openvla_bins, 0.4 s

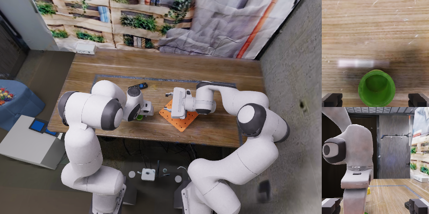R 34 -32 1190, -99 -11 5, 12 -87 47, 78. L -145 50 1286, -2 46 89, 100 7 -2, 75. Camera 1222, 2 -47 -88

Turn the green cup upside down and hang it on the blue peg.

128 128 128 127 128 129 255 128 129 129 128 128 128 254
